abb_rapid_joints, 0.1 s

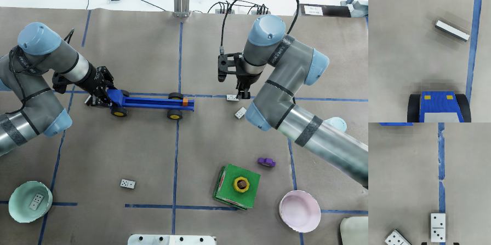R joints 45 -49 74 -81 119 -35, 594 -218 55, 0 -1 -100, 100 -2 0, 35. L joints -46 -122 -77 -129 -131 -157, 550 213 72, -2 -34 -94, 100 -1 -2, 47. Camera 195 -22 807, 35 0 -94, 2 -100 1
T_ROB_R: MoveAbsJ [45.1,-49.2,74.3,-81.1,119.2,-35.3], vmax, fine, tool0;
T_ROB_R: g_MoveTo 34.6;
T_ROB_L: MoveAbsJ [-46.3,-122.2,-76.5,-128.5,-130.9,-156.9], vmax, fine, tool0;
T_ROB_L: g_MoveTo 47.3;

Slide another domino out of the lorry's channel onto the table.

T_ROB_R: g_MoveTo 33.8;
T_ROB_L: g_MoveTo 11.9;
